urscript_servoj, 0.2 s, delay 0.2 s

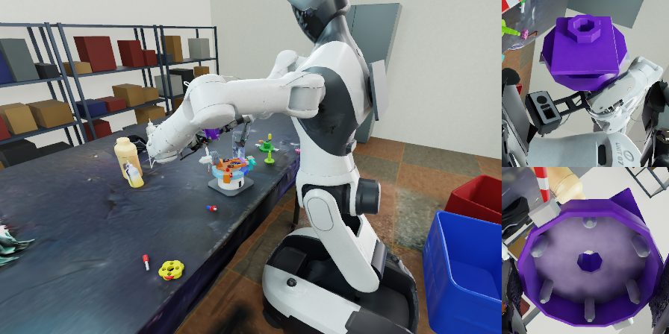R joints 19 -81 -31 -108 -97 -18 49, 444 144 289, 70 59 -40, -22 72 66, 101. L joints -14 -27 43 -79 -102 -21 -67, 443 229 300, 20 -97 -15, 29 -9 95, 88. Camera -279 985 684, 46 -75 -47, -85 -53 0
servoj([0.3363, -1.4185, -0.5420, -1.8937, -1.6878, -0.3155, 0.8581]) # right
rq_move(41) # right
servoj([-0.2361, -0.4787, 0.7448, -1.3701, -1.7780, -0.3670, -1.1676]) # left
rq_move(69) # left

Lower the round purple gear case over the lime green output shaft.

servoj([0.3371, -1.4185, -0.5418, -1.8936, -1.6878, -0.3156, 0.8579]) # right
rq_move(129) # right
servoj([-0.2284, -0.5322, 0.7388, -1.3838, -1.7811, -0.3673, -1.1177]) # left
rq_move(68) # left
